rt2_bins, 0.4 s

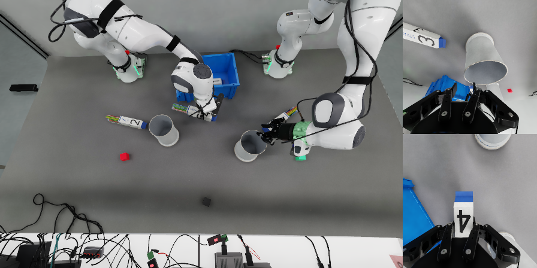R 378 13 99, 2 -1 -100, 94 -33 2, 42. L 519 295 207, -37 -52 -77, 82 -57 0, 47. Camera 801 35 941, -34 -4 -94, 0 100 -4

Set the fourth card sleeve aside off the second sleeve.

0 126 139 89 127 128 129 249 128 128 128 128 128 128 123
